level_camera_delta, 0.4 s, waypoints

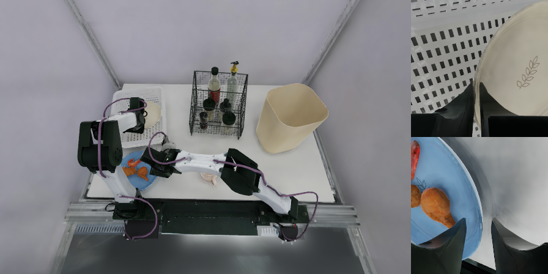R -232 810 296, -40 85 35, 89 45 -5, 29. L -365 799 530, -53 78 33, 3 -37 93, 4. Camera 837, -1 86 51, 100 1 0

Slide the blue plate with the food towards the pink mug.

R501500500500500500471 L499502497499500500522
